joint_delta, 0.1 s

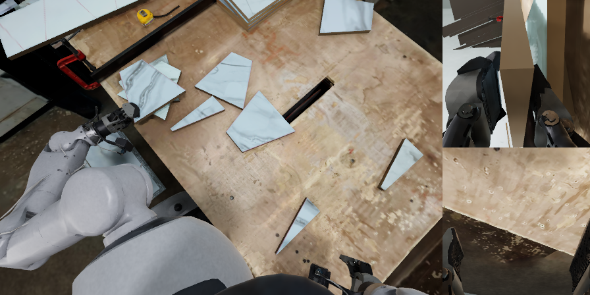R joints -92 87 97 -125 -40 -40 -14, 317 -237 151, 6 -8 -100, 79 61 -1, 95. L joints 150 -82 -142 -96 122 26 61, 95 541 63, 100 -3 -9, -9 0 -100, 18. Camera 167 119 755, 14 19 -97, 82 -58 0

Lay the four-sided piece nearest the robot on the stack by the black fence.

R500500500500500500500499 L494495495506496501497482
